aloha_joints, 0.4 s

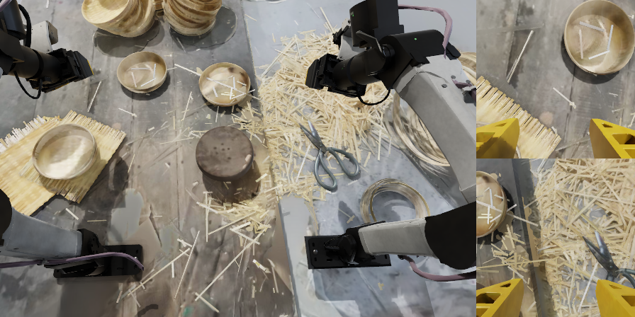R joints 10 87 82 -55 -2 20, 367 -236 213, 49 13 -86, -10 -97 -20, 51. L joints 10 95 84 -50 9 -10, 411 354 189, 51 -6 -86, 24 -95 21, 50. Camera -17 -3 698, 37 -5 -93, -4 -100 3
[0.166, 1.655, 1.468, -0.869, 0.153, -0.171, 0.53, 0.182, 1.514, 1.424, -0.962, -0.035, 0.347, 0.54]

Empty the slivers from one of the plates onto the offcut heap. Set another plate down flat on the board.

[0.144, 1.822, 1.490, -0.711, 0.191, -0.323, 0.44, 0.276, 1.646, 1.414, -0.806, 0.003, 0.527, 0.45]
